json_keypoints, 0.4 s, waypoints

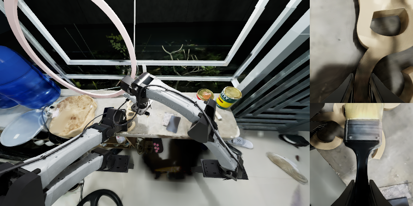R 256 136 137, 11 17 -98, 84 -54 1, 19. L 223 270 14, 51 0 -86, 1 -100 0, 23. Camera -25 34 619, 57 5 -82, 5 -100 -3
{"right": {"points": [242.9, 115.9, 254.6, 240.0, 146.3, 137.0, 272.8, 125.4, 137.2]}, "left": {"points": [162.3, 269.8, 117.9, 223.3, 248.7, 14.5, 222.8, 291.5, 14.4]}}

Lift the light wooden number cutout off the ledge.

{"right": {"points": [242.6, 116.1, 251.5, 247.5, 140.8, 133.8, 264.3, 130.0, 133.9]}, "left": {"points": [162.5, 269.7, 118.0, 223.2, 260.1, 14.5, 223.0, 280.1, 14.4]}}
